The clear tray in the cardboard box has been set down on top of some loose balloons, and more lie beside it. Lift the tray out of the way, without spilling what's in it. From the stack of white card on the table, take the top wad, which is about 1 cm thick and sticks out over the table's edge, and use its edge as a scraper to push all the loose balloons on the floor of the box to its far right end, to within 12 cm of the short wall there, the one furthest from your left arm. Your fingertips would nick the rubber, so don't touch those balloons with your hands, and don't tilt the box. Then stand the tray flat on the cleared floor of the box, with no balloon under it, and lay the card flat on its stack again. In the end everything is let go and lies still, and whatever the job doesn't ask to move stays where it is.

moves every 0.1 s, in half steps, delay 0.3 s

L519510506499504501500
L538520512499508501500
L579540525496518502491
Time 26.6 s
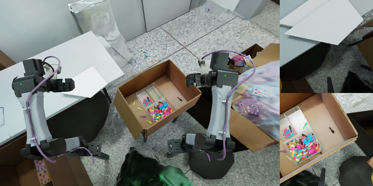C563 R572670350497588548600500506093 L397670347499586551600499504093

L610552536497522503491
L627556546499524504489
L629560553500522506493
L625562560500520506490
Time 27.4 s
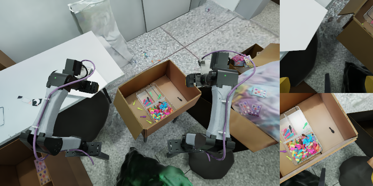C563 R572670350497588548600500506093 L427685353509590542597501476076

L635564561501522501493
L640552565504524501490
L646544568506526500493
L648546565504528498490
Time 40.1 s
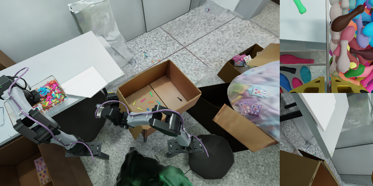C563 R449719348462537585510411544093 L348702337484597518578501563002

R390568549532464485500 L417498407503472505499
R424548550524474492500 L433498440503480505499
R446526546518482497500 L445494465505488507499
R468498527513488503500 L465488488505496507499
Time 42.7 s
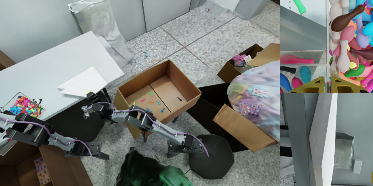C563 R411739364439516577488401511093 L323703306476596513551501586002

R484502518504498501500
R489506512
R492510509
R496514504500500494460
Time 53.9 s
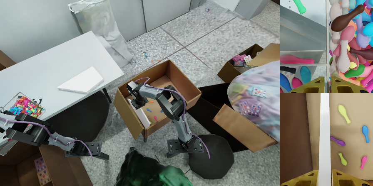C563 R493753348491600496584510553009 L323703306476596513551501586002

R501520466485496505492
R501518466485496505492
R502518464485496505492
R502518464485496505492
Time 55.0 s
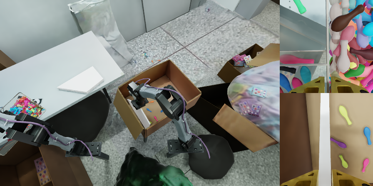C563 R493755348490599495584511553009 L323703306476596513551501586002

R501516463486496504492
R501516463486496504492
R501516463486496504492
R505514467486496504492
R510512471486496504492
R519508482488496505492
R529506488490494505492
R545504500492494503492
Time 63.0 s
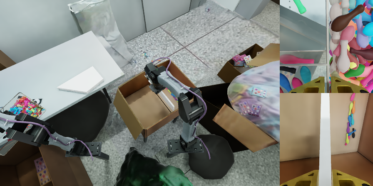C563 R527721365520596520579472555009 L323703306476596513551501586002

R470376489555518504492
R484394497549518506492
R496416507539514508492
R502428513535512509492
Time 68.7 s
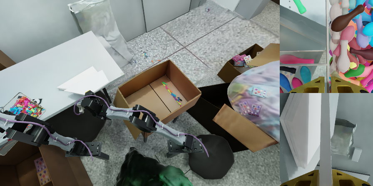C563 R412724365452528583475405517009 L323703306476596513551501586002

R469516505511480523492
R477520499509484516492
R484518500506488514492
R487520499505490510492
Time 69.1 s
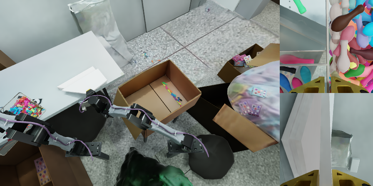C563 R407733372442518579484402511009 L323703306476596513551501586002

R490518499505490507492
R490516499503492505492
R493516499502492504492
R493514499502492504492
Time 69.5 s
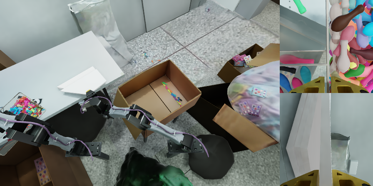C563 R405736372438513578490401508009 L323703306476596513551501586002

R494514500503492503540
R494512500503492503540
R494512500502492504540
R496502502502494507520
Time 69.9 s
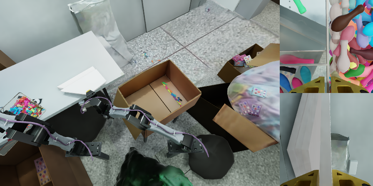C563 R405736372438512578490401508009 L323703306476596513551501586002

R499488504501498508514
R500482506502500507500
R500484506502502507500
R500488503
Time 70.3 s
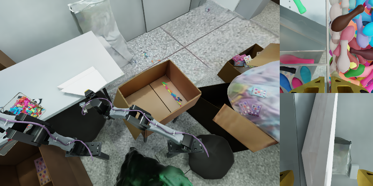C563 R404740371435513575488401507064 L323703306476596513551501586002

R500492500
hold
hold
hold
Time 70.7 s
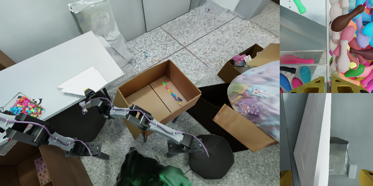C563 R404738372435511575491401506066 L323703306476596513551501586002

hold
R508500491499500499506
R516500479499500499506
R536494457499500499518
R549472439499500501515
R557400433499506513514
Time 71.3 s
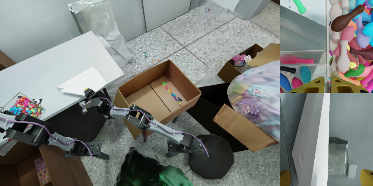C563 R404738372435510575491401506069 L323703306476596513551501586002

R553336432500510527506
R558298429496516534500
R570290433491522537500
R599316449482530538500
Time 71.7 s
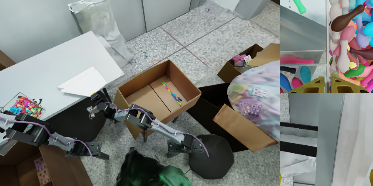C563 R416748365437520575481402511090 L323703306476596513551501586002

R624348463474536536500
R653394478465544533500 L503500503
R671430486457548531500 L505500507
R684452489454550531500 L531496538500512500499
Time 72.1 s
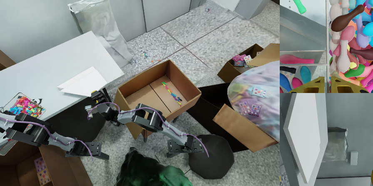C563 R423723356440514579495401514092 L323703306476596513551501586002

R692460491451552531500 L555494568500524500499
R693462490451552531500 L587490604500536500499
R701466496449554530500 L606480618503542503499
R707474499449554527500 L613468619504542504499
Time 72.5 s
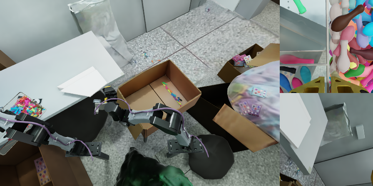C563 R445706353453517586518406529092 L323703306477596513552501585002

R711486494448554523500 L615468615504540504499
R713494489447552520500 L615472605501538501499
R713502480446550519500 L619478598500538500499
R710504475443548519500 L624476583500538503499
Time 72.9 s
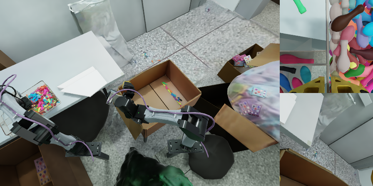C563 R470694353467528590546421542092 L337703327482597518572501569002

R704504469440544519500 L625472576502538504499
R698496467440542522500 L627470565502538504499
R692484462442542526500 L631470554504536504499
R687482455441540528500 L637468544504538504499
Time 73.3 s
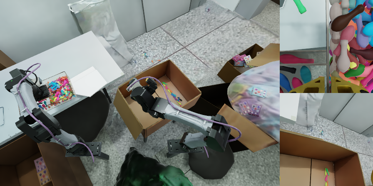C563 R503685356486545588572444541092 L361703348489597523590499545002

R678484450439536529500 L641468537506538505499
R672488444438532531500 L649468525506538505499
R662490438438528533500 L651468516507538504499
R636494434441522533500 L652470509507538504499
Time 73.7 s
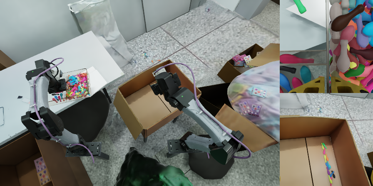C563 R533677358499562578590466528092 L384703359496597524598499520002

R608504438442512532500 L650472505506538502499
R560518441448500526500 L652474504507538501499
R529522443457494521500 L650478505507538501499
R494522444468486515500 L652490506504540501499
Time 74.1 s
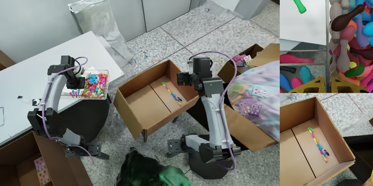C563 R562668358507574567599485507092 L408703363502597524600499496002

R483518447478486510500 L652502506503540503499
R483516453483488507500 L653510505502540504499
R485514460486490504500 L655508503503542503499
R486512461487492502500 L656506502504542501499
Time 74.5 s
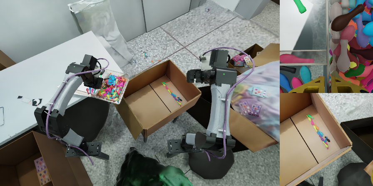C563 R573668356501584554600497502092 L439701362510596525594499466002

R488512462487492502500 L656506499506544500499
R489510467489494504500 L655510494506544500499
R493506472493496502500 L654512492504546501499
R494502479 L640510490504544501499
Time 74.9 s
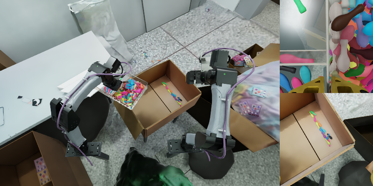C563 R572669354499586551600499505092 L465704361515597520583499444002

R498500487 L624510490501542501499
R498500493 L594508487500534503499
R500504500 L576506487499530501499
R500506503 L550504486497522503499
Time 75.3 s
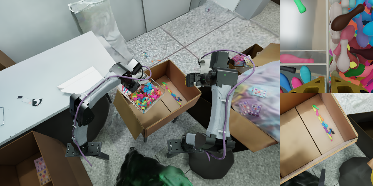C563 R571670351497587548600500507092 L491707360520596519567501426002

R500506503 L533504484496518502499
R500506503 L516502485496512502499
R500504503 L508502485496508502499
R502502504 L506500490496506502499
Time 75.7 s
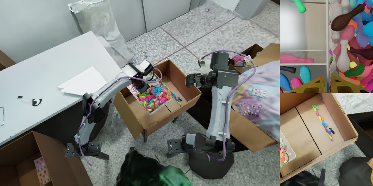C563 R571669350497587549600500507092 L503708360522596518557502418002

R502500504 L508498491496504499499
L509498492
L508500491
L507500493
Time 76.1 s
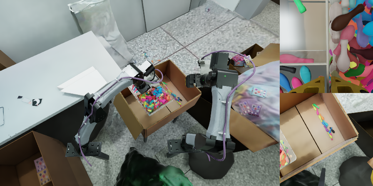C563 R571670350497588548600500507092 L504708359521596517555502416002

L505502494
L504502496
hold
hold
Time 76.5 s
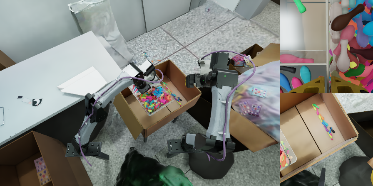C563 R571670350497588548600500507092 L505708359522596515554501416002

hold
hold
hold
L503516503
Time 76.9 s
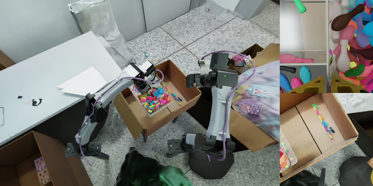C563 R571670350497588548600500507092 L505708358522597514553501415002

L506534505
L513576509
L521608513
L528622520504500496499
L537620528508500491499
L543626533509500490499
L542636532508500491499
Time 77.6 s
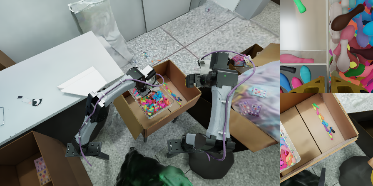C563 R571670350497588548600500507092 L505719358518598511553500415002

L537640528507500493499
L536640526507500493499
L534636525507498493499
L534634525507498493499
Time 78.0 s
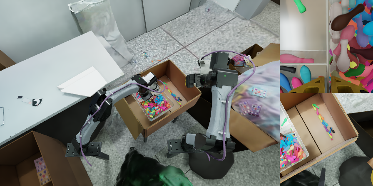C563 R571670350497588548600500507092 L508738360519597512553500415002

L528624520505498494499
L524614516505498494499
L519590514507498493499
L521566519508498491499
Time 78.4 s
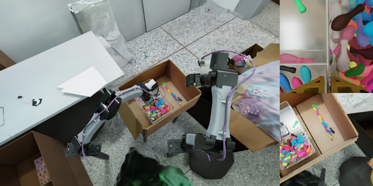C563 R571670350497588548600500507092 L513763363520597512552500415002

L521538519508498491499
L518526516508498491499
L515512513507498493499
L510508509505498494499
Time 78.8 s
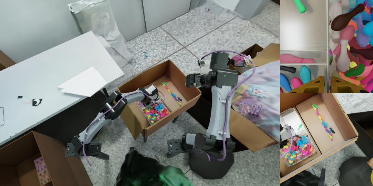C563 R571670350497588548600500507092 L513779363519598511552500415002

L507506507
L505506507
L503506505
L504506504
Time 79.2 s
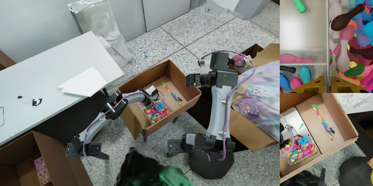C563 R571670350497588548600500507092 L515781364521597513552500415002

L502506504
L500508500
L496508499
L494508498
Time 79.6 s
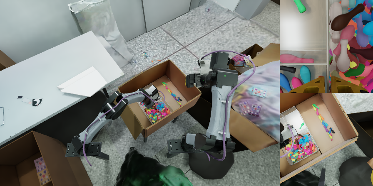C563 R571670350497588548600500507092 L515780365522596514552501415002

L493506496
L493506496
L494504498
L494502498
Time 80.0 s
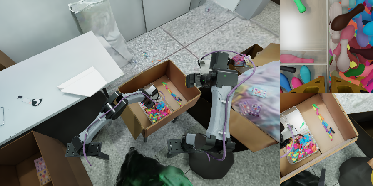C563 R571670350497588548600500507092 L516781365523596515552501415002

L496502499
L496502499
L496502499
L496502499
L496502499
L496502499
L497502497
L497502497
L496502499
L496502499500498503525
L497502497500498503525
L497500497500500503517
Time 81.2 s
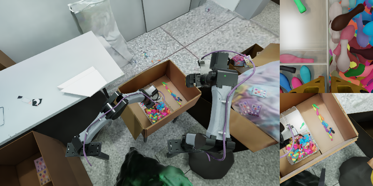C563 R571670350497588548600500507092 L516781365523596515552501415002

hold
hold
hold
L500488500
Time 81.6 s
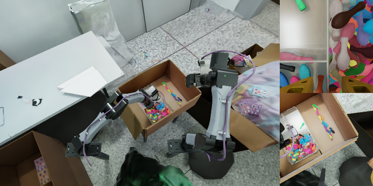C563 R571670350497588548600500507092 L516782365523596514553500415026

L500480500
L499454501
L499430501
L499390501501500499512
L499350504503500497512
L499318504505500494520
L493306502505500494515
L478314494503500497522
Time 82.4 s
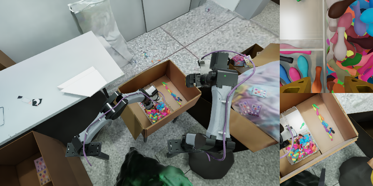C563 R571670350497588548600500507092 L514778363520597512553500415034

L464326489500500500515
L454332486500500500522
L450330487501500499515
L451336492503502497521
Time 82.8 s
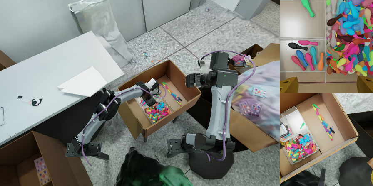C563 R571670350497588548600500507092 L515756363523596515553500415058

L451346494504502498514
L460378500504502498508
L469406496
L476434497
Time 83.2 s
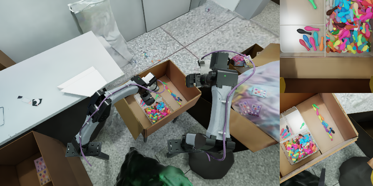C563 R571670350497588548600500507092 L509737360521597513553500415086

L483446501
L488448508504502496500
L492448509507502493500
L494448513507502493500
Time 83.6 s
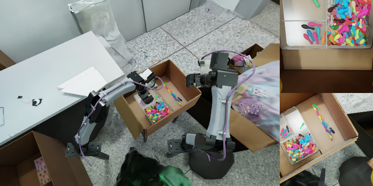C563 R571670350497588548600500507092 L505727359520597513553500415093

L495450512507502493500
L496452510507502493500
L498464506505500494500
L500480500
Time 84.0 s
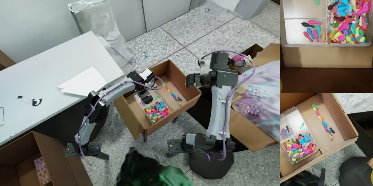C563 R571670350497588548600500507092 L504726359520597512553500415093

hold
L503510497
L501510499
L503510500
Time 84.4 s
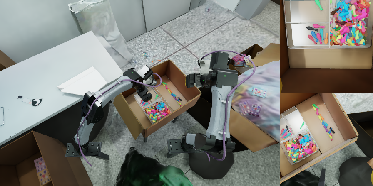C563 R571670350497588548600500507092 L503719360523596516553501415093

L503510500
L503510500
L503510500
L503510500
L503508500
L503508500
L501508499
L500510500
L500510500
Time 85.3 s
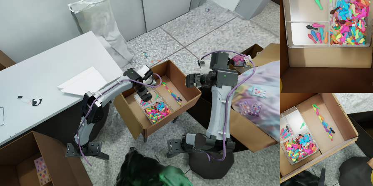C563 R571670350497588548600500507092 L503719360522596515553501415093

L500510500
L501510499
L500508500
L500504500
hold
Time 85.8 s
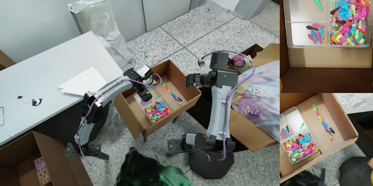C563 R571670350497588548600500507092 L503719360522596515553501415093

hold
hold
hold
hold
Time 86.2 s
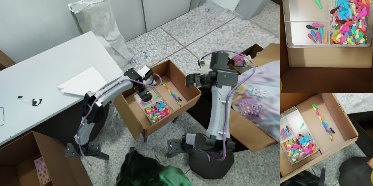C563 R571670350497588548600500507092 L503720360522596515553501415093

done
